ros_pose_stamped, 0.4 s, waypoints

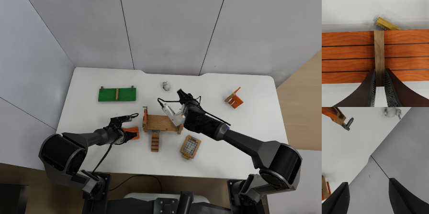R 334 -81 229, 65 -7 -76, 61 64 46, 44. L 216 232 32, 18 3 -98, 22 -98 1, 10. Camera -32 36 968, 42 1 -91, 4 -100 1
right_pose: {position: {x: 0.3336, y: -0.0810, z: 0.2291}, orientation: {x: 0.407, y: 0.844, z: 0.117, w: 0.329}}
right_gripper: {position: 0.0437}
left_pose: {position: {x: 0.2158, y: 0.2322, z: 0.0322}, orientation: {x: -0.990, y: -0.109, z: -0.093, w: 0.006}}
left_gripper: {position: 0.0097}

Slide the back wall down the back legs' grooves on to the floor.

right_pose: {position: {x: 0.3340, y: -0.0894, z: 0.2279}, orientation: {x: 0.497, y: 0.810, z: 0.135, w: 0.281}}
right_gripper: {position: 0.0394}
left_pose: {position: {x: 0.2551, y: 0.2306, z: 0.0748}, orientation: {x: -0.988, y: -0.070, z: -0.139, w: 0.014}}
left_gripper: {position: 0.0000}
